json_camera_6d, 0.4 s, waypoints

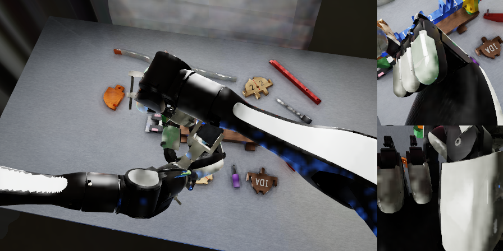R -2 -17 659, 37 69 62, 55 38 -74, 14, tips 39 93 67, 42 56 74, 24 77 -1, 40 74 -13, 55 71 -26. L -6 -18 661, -27 -76 59, 68 28 68, 19, tips 21 -93 82, 22 -50 87, 15 -74 14, 32 -73 3, 49 -72 -7. Camera 750, 0 -40 -92
{"right": {"position": [-0.002, -0.017, 0.659], "rotation": [0.744, -0.624, 0.239, 0.554, 0.375, -0.743], "gripper": 0.014, "thumb": [0.039, 0.093, 0.067], "index": [0.042, 0.056, 0.074], "middle": [0.024, 0.077, -0.001], "ring": [0.040, 0.074, -0.013], "little": [0.055, 0.071, -0.026]}, "left": {"position": [-0.006, -0.018, 0.661], "rotation": [0.679, -0.584, -0.445, 0.682, 0.276, 0.678], "gripper": 0.019, "thumb": [0.021, -0.093, 0.082], "index": [0.022, -0.050, 0.087], "middle": [0.015, -0.074, 0.014], "ring": [0.032, -0.073, 0.003], "little": [0.049, -0.072, -0.007]}}

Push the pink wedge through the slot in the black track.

{"right": {"position": [-0.004, -0.017, 0.659], "rotation": [0.740, -0.626, 0.246, 0.563, 0.376, -0.736], "gripper": 0.026, "thumb": [0.039, 0.096, 0.067], "index": [0.042, 0.055, 0.075], "middle": [0.024, 0.077, -0.001], "ring": [0.040, 0.074, -0.013], "little": [0.055, 0.071, -0.026]}, "left": {"position": [-0.006, -0.017, 0.661], "rotation": [0.676, -0.588, -0.444, 0.684, 0.278, 0.674], "gripper": 0.000, "thumb": [0.021, -0.089, 0.081], "index": [0.022, -0.052, 0.086], "middle": [0.015, -0.074, 0.013], "ring": [0.032, -0.073, 0.003], "little": [0.049, -0.072, -0.007]}}
